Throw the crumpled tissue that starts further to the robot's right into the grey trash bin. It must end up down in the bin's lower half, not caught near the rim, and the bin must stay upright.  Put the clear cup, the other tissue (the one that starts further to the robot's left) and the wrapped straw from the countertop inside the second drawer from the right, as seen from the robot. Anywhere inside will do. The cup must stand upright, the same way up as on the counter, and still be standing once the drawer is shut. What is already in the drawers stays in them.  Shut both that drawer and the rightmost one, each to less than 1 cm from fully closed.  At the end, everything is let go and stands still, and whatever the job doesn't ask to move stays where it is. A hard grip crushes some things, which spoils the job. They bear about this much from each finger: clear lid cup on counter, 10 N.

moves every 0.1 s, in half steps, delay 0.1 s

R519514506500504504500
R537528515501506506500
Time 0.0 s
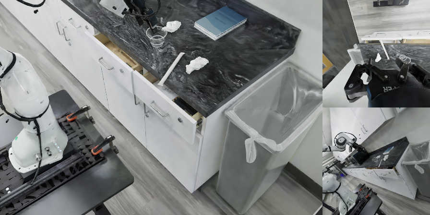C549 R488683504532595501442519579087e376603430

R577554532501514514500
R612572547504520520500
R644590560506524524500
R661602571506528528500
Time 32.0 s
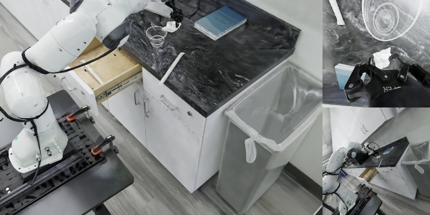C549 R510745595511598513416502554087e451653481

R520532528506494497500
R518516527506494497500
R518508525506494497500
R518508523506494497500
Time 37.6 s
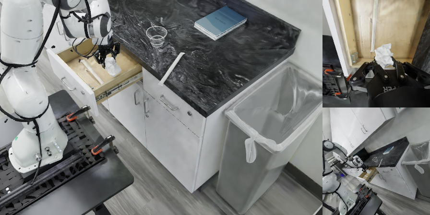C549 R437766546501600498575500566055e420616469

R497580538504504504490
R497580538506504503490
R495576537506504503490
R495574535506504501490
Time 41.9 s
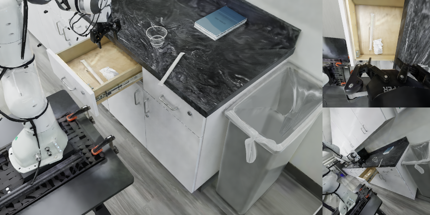C549 R441732549503600500570498571087e402605457

R598416470501416506500
R606458477501410510500
R607488483501408512500
R607502487501406514500
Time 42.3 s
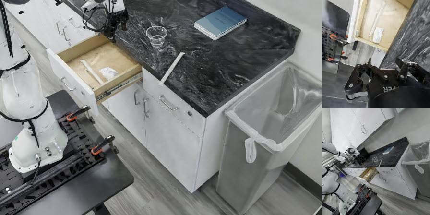C549 R458722542506600499536499593087e396603452

R610510493499404514500
R614514496499402512500
R620516498499402510500
R622516498499402510500
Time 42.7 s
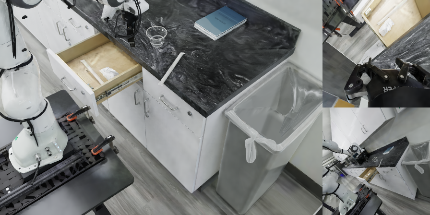C549 R474723536504600499490501600087e404605452

R624516495499402510500
R624518495501402512500
R626518495501404512500
R626518495501406510500e604544513
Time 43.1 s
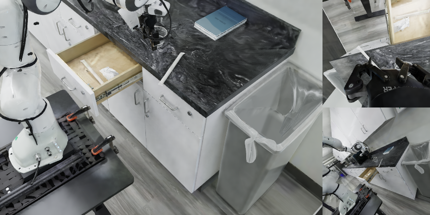C549 R491724531503600499447502585087e415608452

R624520495501406510500e601548511
R608518499501418508500
R591518506499430508500
R559516515499452508500
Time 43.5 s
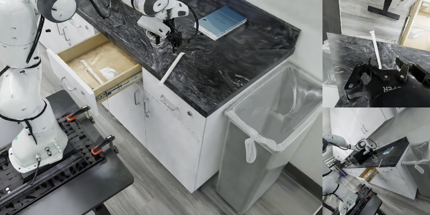C549 R507726527503600500418502557087e424611452

R538512519501470508500
R522510518501482506500
R513508515501488506500
R511506513501492506500
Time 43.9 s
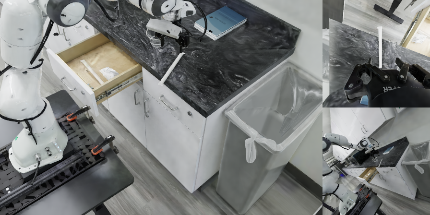C549 R510726528502600500413502549087e428614453

R509506513501492506500
R509506515500494504500
R507506513
R505504512
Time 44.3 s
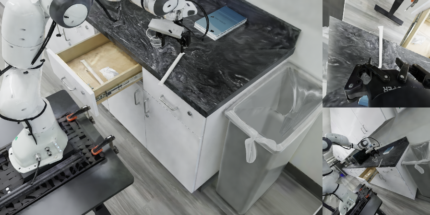C549 R511727529500600500411500546087e430615453

R503502506
hold
R500496496
R498496496
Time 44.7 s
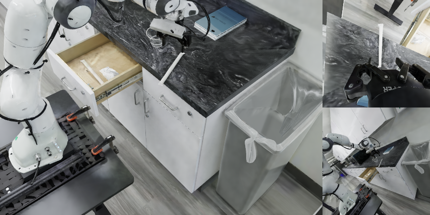C549 R512728530499600500411499545087e432616454

R497496494
R498496496
R498496496
R498496496
R498496496
R498496496
R493518491500500500460
R491538485500500500460
R488564481500500500460
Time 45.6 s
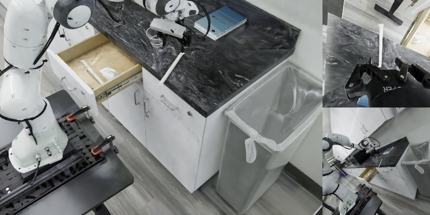C549 R511728529499600499411499546074e432616454

R490580481502498498469
R493584489504498498478
R496584496504498498487
R500578504
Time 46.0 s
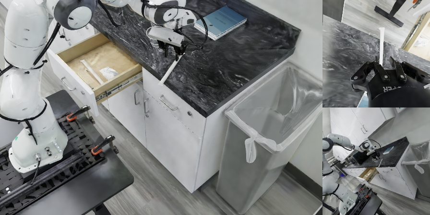C549 R509738525499600498411500545043e433617454

R503574510
R503568512
R503564514506504497500
R503548514504504498500
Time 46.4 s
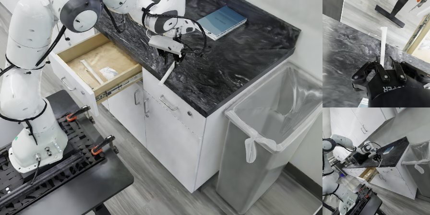C549 R509746524498600498410499543043e436619454

R503534514504506498500
R503522514504506498500
R505514516506506497500
R505514514506504497500
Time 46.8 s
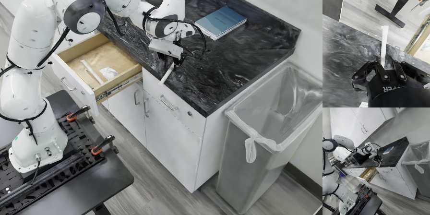C549 R509748524498600498410499543043e438620455

R505514514504504498500
R503514512
R501512508
R501506506
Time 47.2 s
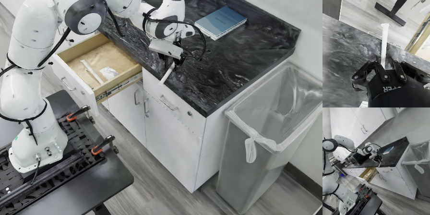C549 R510750525499600499410500544043e438621455

R500502504
hold
R500496502
R500496502
R500496502
R502496500
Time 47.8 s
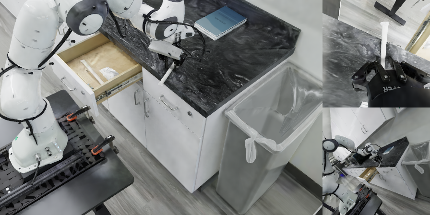C549 R510751526499600500410499545043e439621455

hold
hold
hold
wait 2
R498500496500500500460
